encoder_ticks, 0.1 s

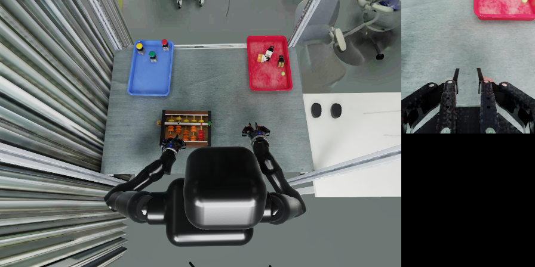R joints 0 -25 22 -117 68 30 57, 402 -233 118, 74 1 -67, 2 -100 0, 29. L joints -7 31 -51 -111 -60 43 -37, 355 161 56, 73 -11 -68, 16 99 0, 0. Camera 8 14 1247, 30 2 -96, 1 -100 -2
2047,1763,2293,716,2827,2387,2692,29,1966,2406,1464,782,1369,2539,1628,0

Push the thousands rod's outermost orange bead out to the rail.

2047,1763,2293,716,2827,2387,2692,29,1949,2412,1465,752,1363,2552,1582,0
